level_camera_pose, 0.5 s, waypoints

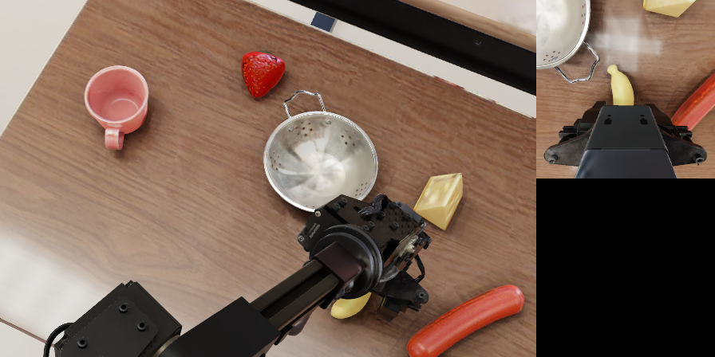R 80 740 182, -3 100 -4, 92 1 -40, 39. Camera 771, 0 93 36, 100 0 0
R520685295497600496592501460039

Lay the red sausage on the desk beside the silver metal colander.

R542680291501600500550499413050
